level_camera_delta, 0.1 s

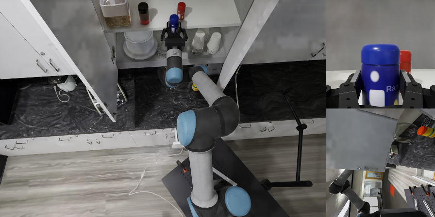R 54 695 761, 0 -16 99, 100 0 0, 43. Camera 1552, 0 92 40, 100 0 0

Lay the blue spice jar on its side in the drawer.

R499493470501500500482
